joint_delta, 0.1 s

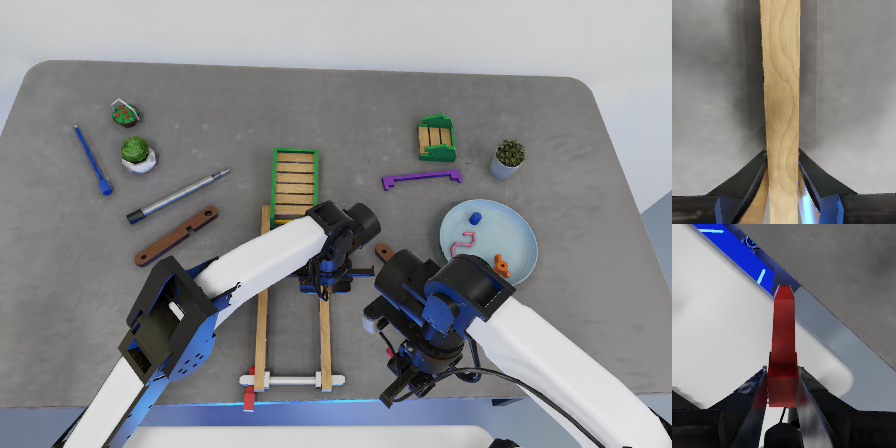R joints 43 77 74 -94 -7 1, 125 -164 175, -22 1 -98, 65 -75 -15, 16. L joints -48 136 116 -68 -1 -49, 316 -44 17, 0 0 -100, 3 -100 0, 16. Camera 3 -1 842, 48 -7 -88, -1 -100 8

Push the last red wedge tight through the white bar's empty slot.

R549514456562472669484 L500500500500500500484
